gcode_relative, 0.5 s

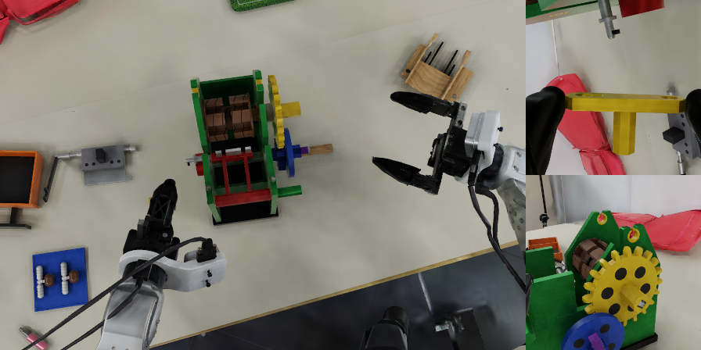R 317 -174 207, 55 83 11, 83 -55 -1, 80. L 316 111 138, 78 -33 -53, -44 31 -84, 55. Camera 149 32 835, 24 -7 -97, -27 -96 0

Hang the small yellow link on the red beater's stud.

T1 G91 G1 X-0.1 Y0.0 Z-0.4 A0.0 B0.0 C0.0 S81.2
T2 G91 G1 X22.1 Y-2.2 Z-23.0 A-3.2 B19.3 C3.1 S14.4
